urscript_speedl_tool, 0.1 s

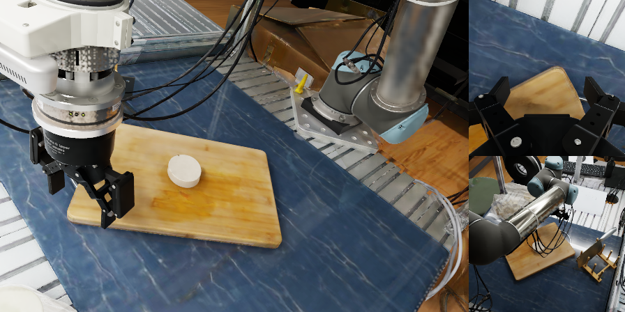R -105 408 310, 0 100 0, -89 0 45, 88. Camera 449, 18 63 76, 96 -28 0

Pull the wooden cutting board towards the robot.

speedl(in_tool([-0.001, -0.006, -0.014, 0.00, 0.00, 0.00]), a=5)
rq_move(0)
